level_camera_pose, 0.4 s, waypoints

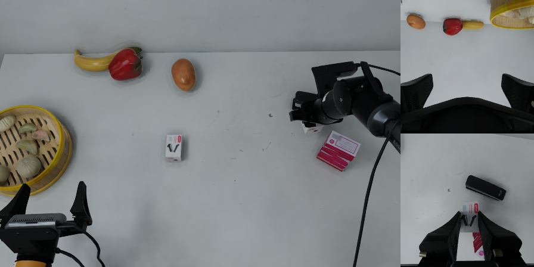R 233 739 388, -7 95 31, 99 2 17, 32. L -293 634 188, -2 20 98, -100 3 -2, 100. Camera 830, -3 90 43, 100 3 0
R558685347493595531599502517032 L427659297498520598400503498100

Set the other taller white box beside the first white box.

R517686338497594533600500507030
